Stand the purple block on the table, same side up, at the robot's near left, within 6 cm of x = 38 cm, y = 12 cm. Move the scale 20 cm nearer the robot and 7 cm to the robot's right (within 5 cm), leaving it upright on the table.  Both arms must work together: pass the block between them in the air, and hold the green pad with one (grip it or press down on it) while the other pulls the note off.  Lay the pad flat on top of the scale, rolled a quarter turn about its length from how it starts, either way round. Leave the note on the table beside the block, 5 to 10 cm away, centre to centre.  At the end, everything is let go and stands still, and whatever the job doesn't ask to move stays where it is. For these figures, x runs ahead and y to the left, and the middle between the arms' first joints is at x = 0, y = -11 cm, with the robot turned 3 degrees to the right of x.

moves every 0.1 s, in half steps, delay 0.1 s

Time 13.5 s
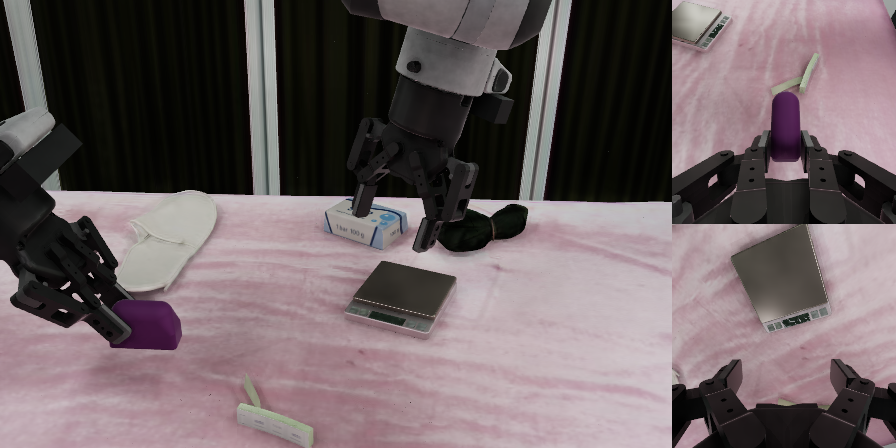C527 R516588424475596489575512435077e549467329 L449595391564577496494500400025e430454323

R505514522508466494500 L444512465
R505514520508464494500 L446518467
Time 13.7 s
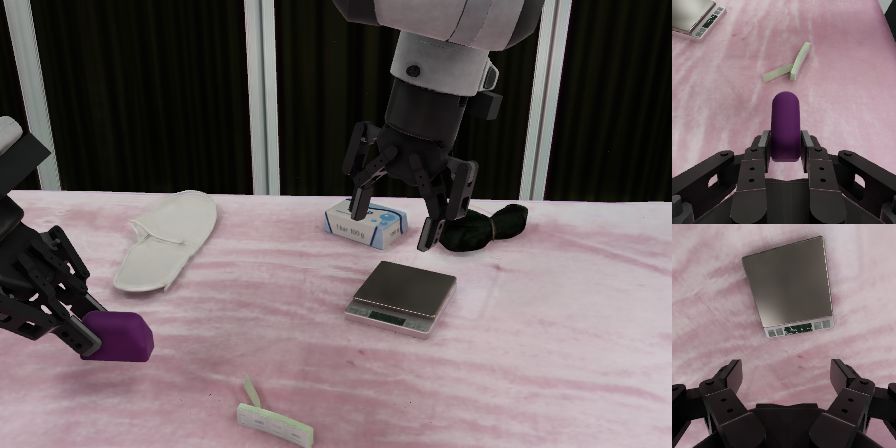C527 R516589426478597489583513446077e548469331 L443596388564577496494500400025e428454323

R507514520508464494500 L461536474
R505516520506466494500 L473552481
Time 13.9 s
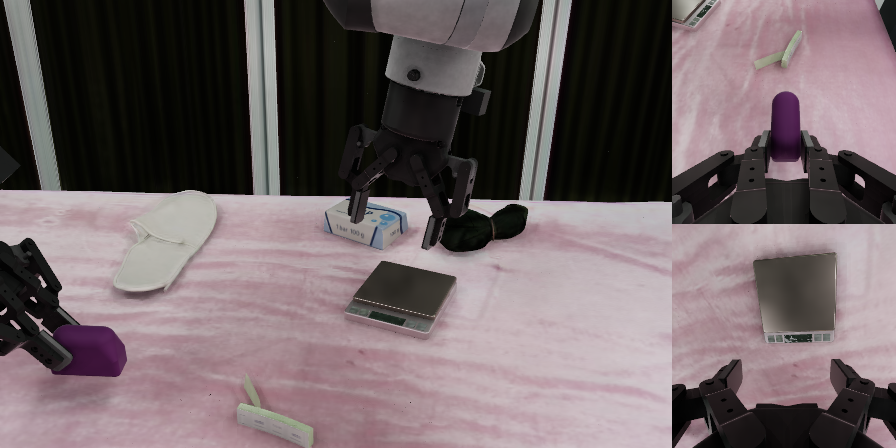C527 R516590427481598489588513455077e548470332 L439598386564577496494500400025e427454324

R505514520506466494500 L492558494
R505512520506466494500 L498554502
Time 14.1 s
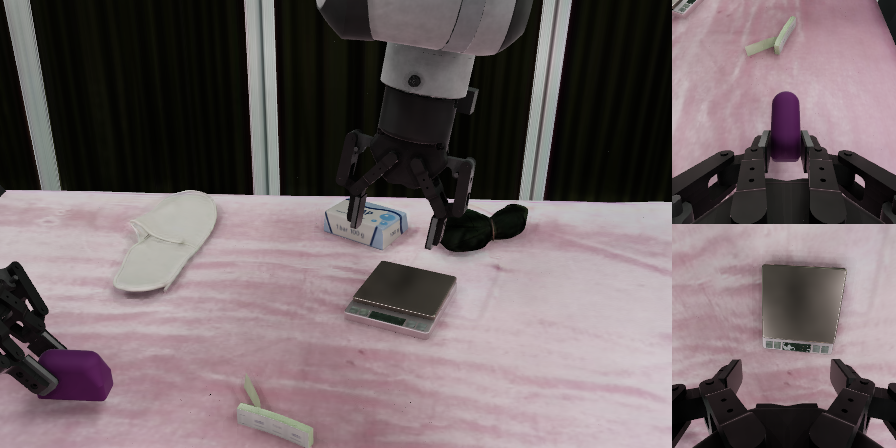C527 R517592430485598490595511471077e548472334 L437606384564577495493500400025e427457330

R505514520508466494500 L502540504
R507514520508464494500 L500530502
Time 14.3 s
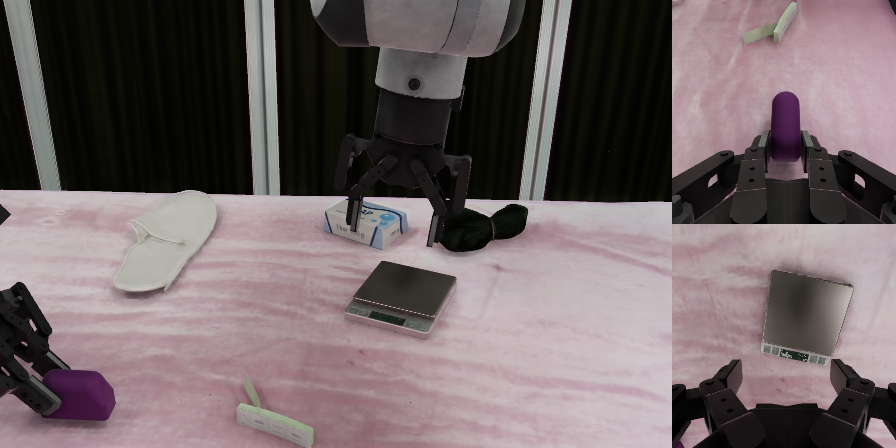C527 R517593431488599490598510484077e547473335 L437610384564577495493500400025e427460334

R505516520508464496500 L500514502
R505514520508466496500 L500504502
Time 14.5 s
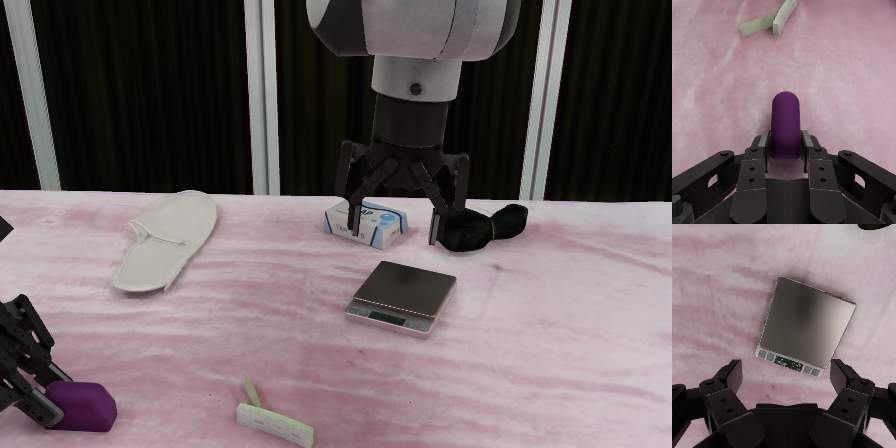C527 R518594433491599492599509494077e547474336 L437612384564577496493500400025e427461336

R505514522508466494500
R507514520508466494500
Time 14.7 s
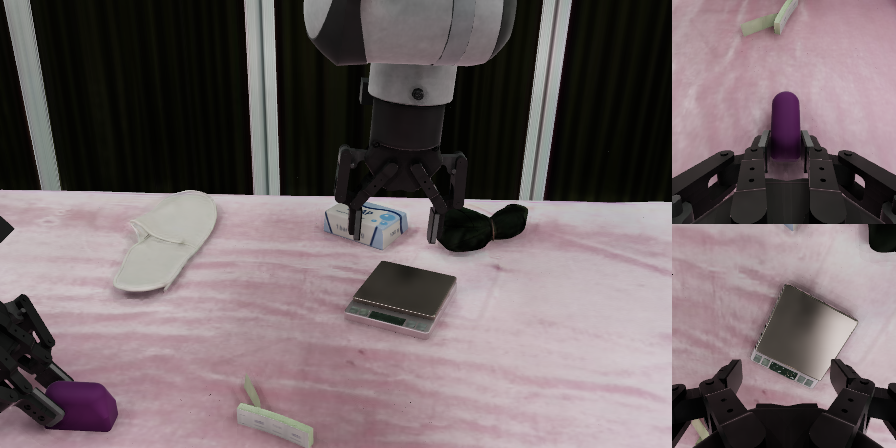C527 R518596435494600494599507511077e547476337 L437612384564577496493500400025e427461336

R503510514504480496500
R505508512504484498500
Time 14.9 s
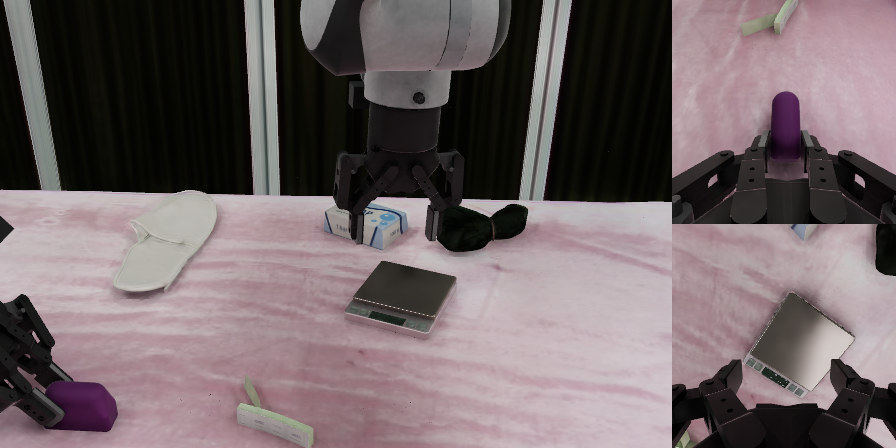C527 R518597436496600495598505519077e547477338 L437612384564577496493500400025e427461336

R505508514504480496500
R505510516506478496500
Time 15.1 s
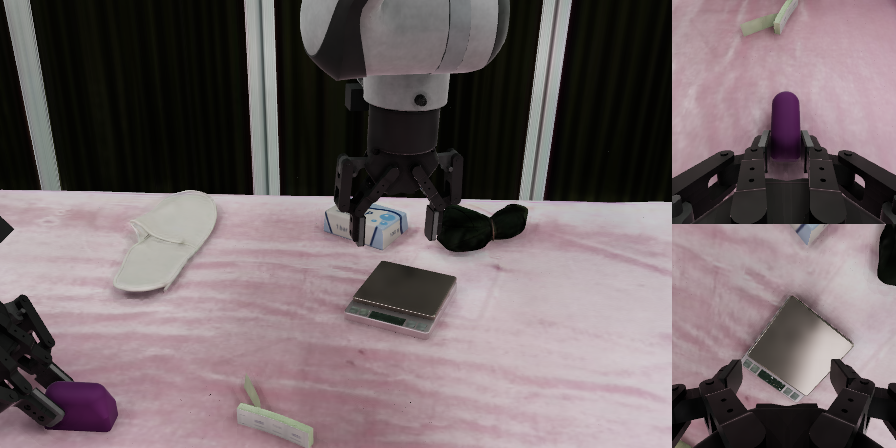C527 R518597437497600496597504525077e547477339 L437612384564577496493500400025e427461336

R503512514506478496500
R505510514506478498500
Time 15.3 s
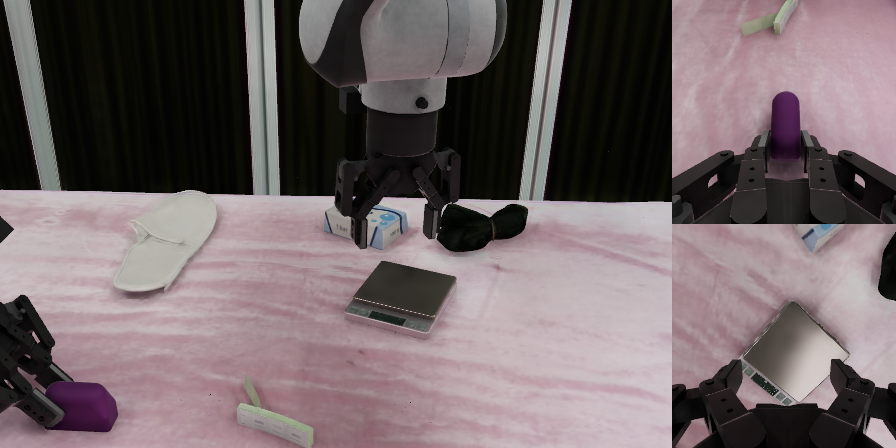C527 R519598439499600499594502535077e547478339 L437612384564577496493500400025e427461336

R505508510504484498500
R504506506502494498500
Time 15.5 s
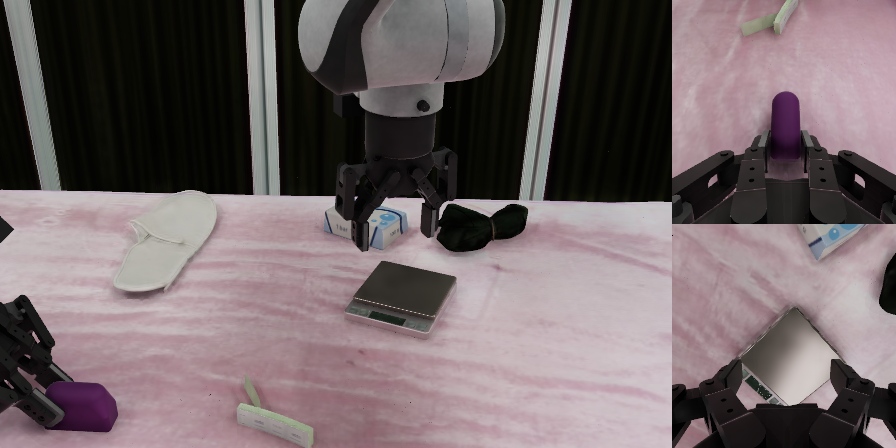C527 R519599440499600500591501540077e547478340 L437612384564577496493500400025e427461336

R502502502
hold
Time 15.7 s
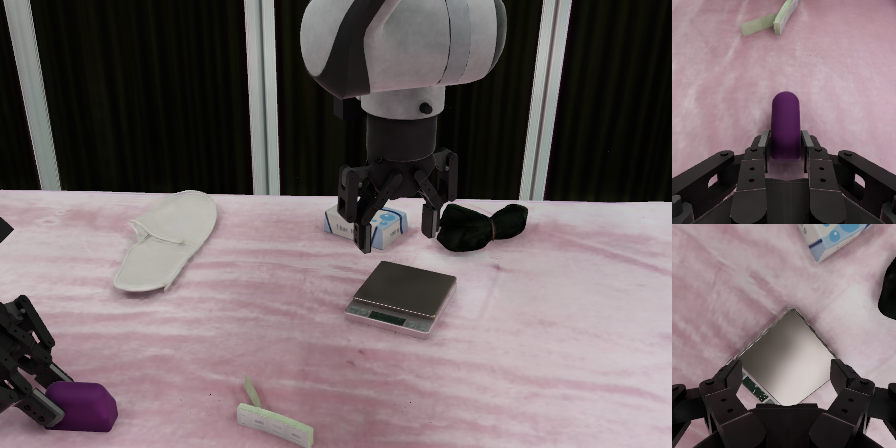C527 R519599440500600500591500542077e547479340 L437612384564577496493500400025e427461336

hold
hold
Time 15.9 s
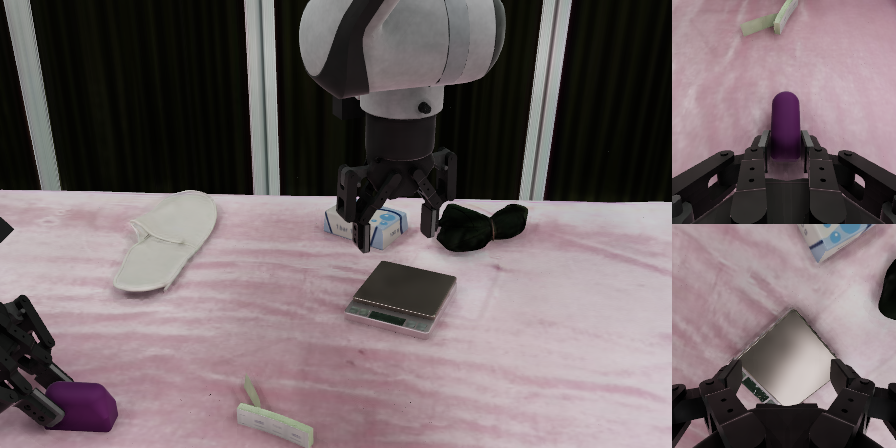C527 R519599440500600500591500542077e547479340 L437612384564577496493500400025e427461336

L500500500500500500520
L500500500500500500520
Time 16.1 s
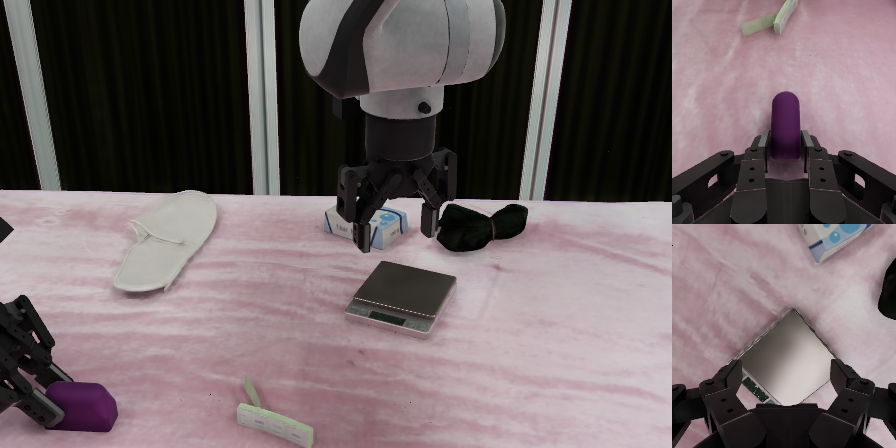C527 R519599440500600500591500542077e547479340 L437612384564577496493500400025e427461336

L500500500500500500520
L500498502500500500511
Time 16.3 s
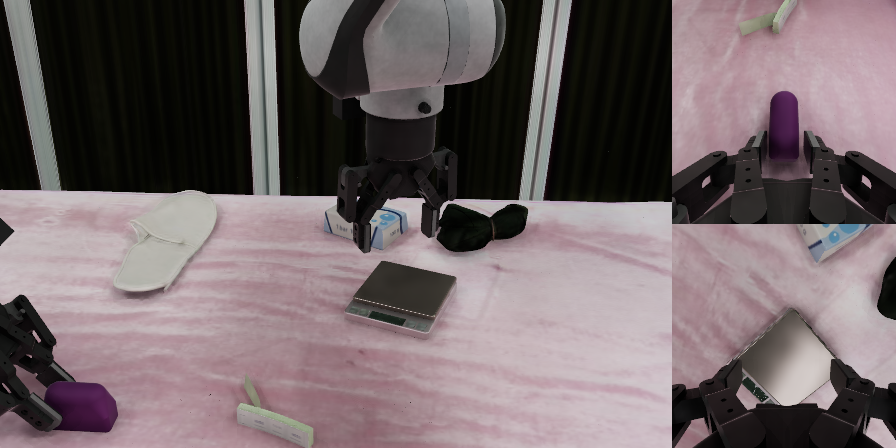C527 R519599440500600500591500542077e547479340 L437612384564577495493500400038e427461336

L500496502
hold
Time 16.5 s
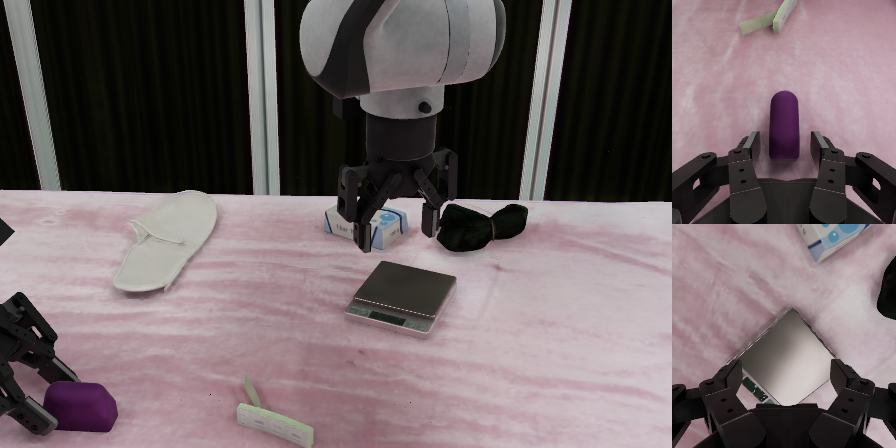C527 R519599440500600500591500542077e547479340 L437612384564577496493500400044e427461336

hold
hold
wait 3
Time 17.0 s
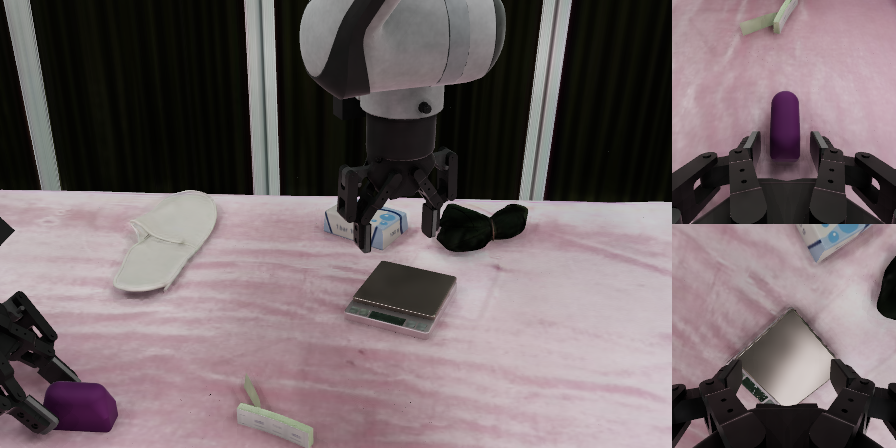C527 R519599440500600500591500542077e547479340 L437612384564577496493500400045e427461336

hold
hold
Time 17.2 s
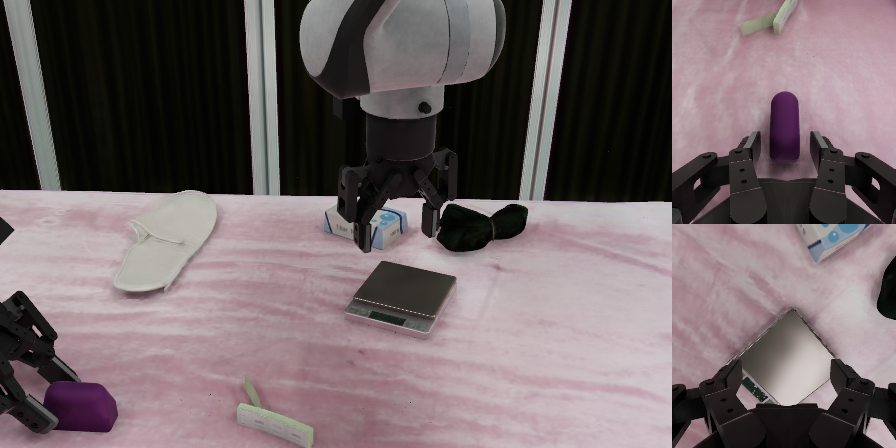C527 R519599440500600500591500542077e547479340 L437612384564577495493500400045e427461336

R493514518 L496478500
R488528537 L492456500
R484544545498502500500 L490434503
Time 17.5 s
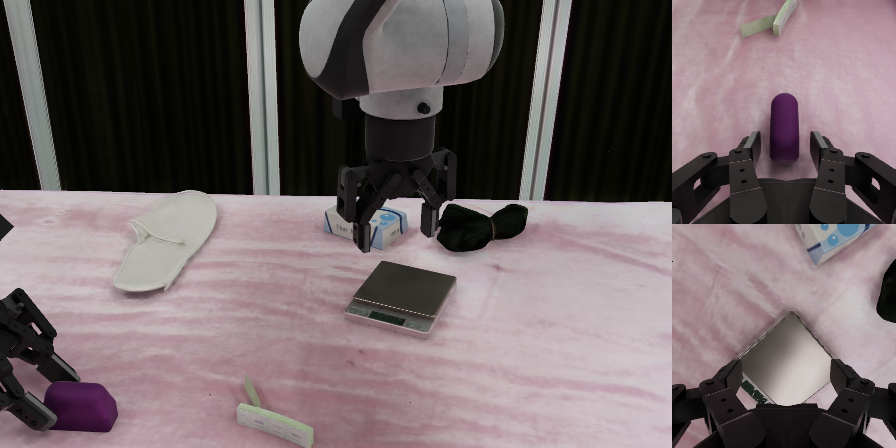C527 R519601442500600500591500542077e547481341 L437610384564577495493500400045e427460334

R486548541 L492432500
R493544526 L512454507498514502500
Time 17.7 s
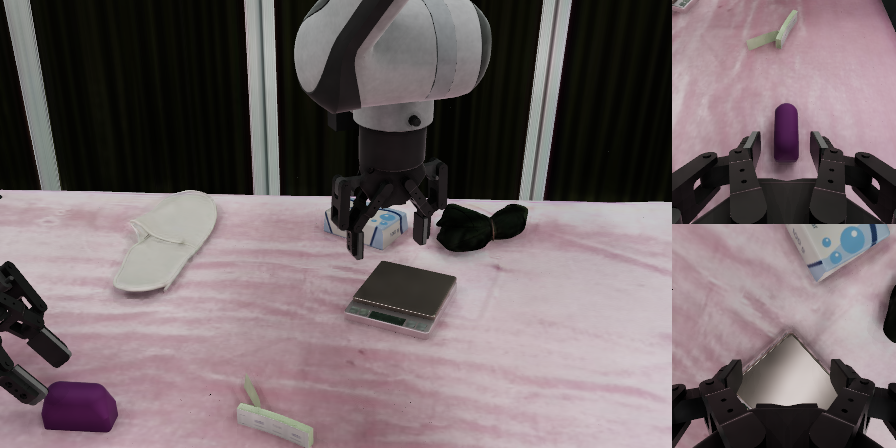C527 R517607447500600499591500541077e546488346 L435601385564577496493500400045e426456326

R497542512 L529474514496526502500
R502538496 L547496525494534502500
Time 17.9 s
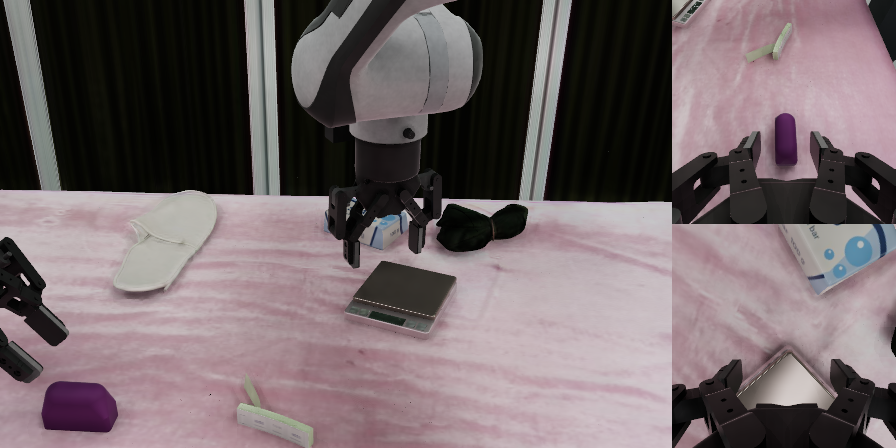C527 R517611449500600499591500541077e545492348 L437597385563577491487500401045e426455324

R502534492 L550504531494536502500
R509518475 L552508529494536504500
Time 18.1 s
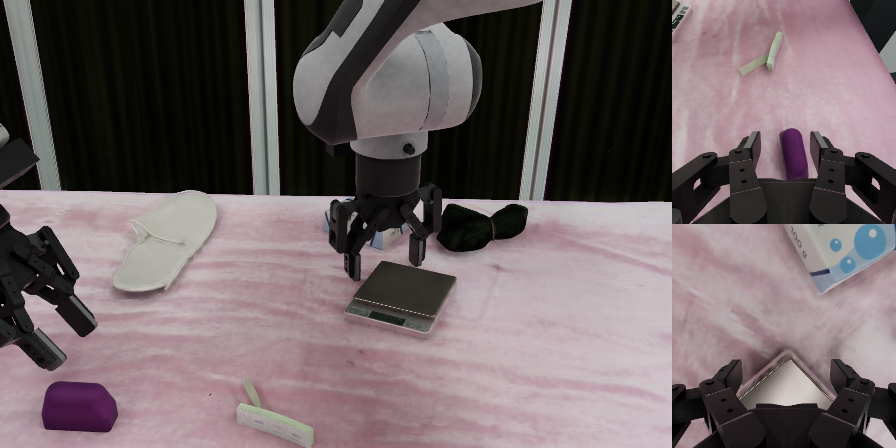C527 R517615448500600499591500541077e545494349 L443597388561577482474498404045e428456327

R512504461 L552504531494536504500
R517494441 L552504531494536502500
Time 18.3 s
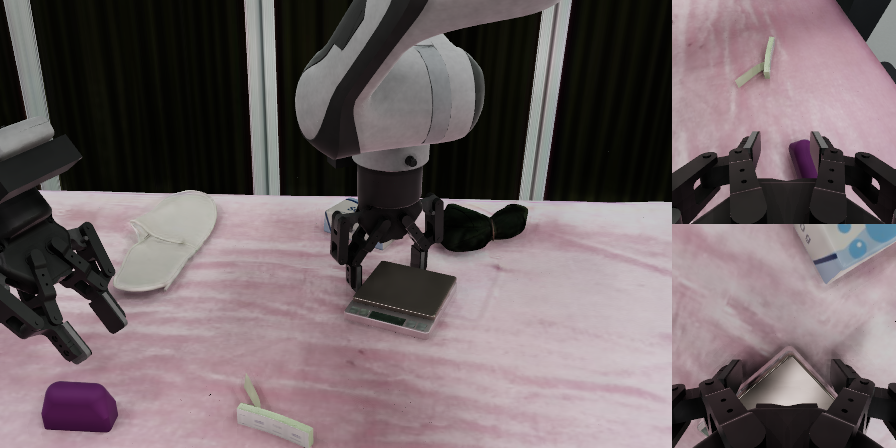C527 R518616445500600499591500541077e546491348 L450597391555578470458495410045e432459332

R520498429 L550504531494538502500
R518500427 L550506531496538502500
